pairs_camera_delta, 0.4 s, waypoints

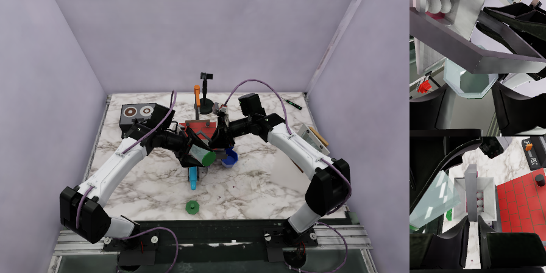R 22 25 833, -94 27 23, -3 -70 72, 12. L 0 65 762, 83 30 47, 44 -86 -25, 54. Camera 954, 2 -56 -83

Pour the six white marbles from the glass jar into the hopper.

R: position x=+0 y=+0 z=+0 rotation rx=-0.1 ry=-0.1 rz=+0.0 grip=-12 | L: position x=-1 y=+5 z=+0 rotation rx=+16.0 ry=-9.7 rz=+5.6 grip=-40
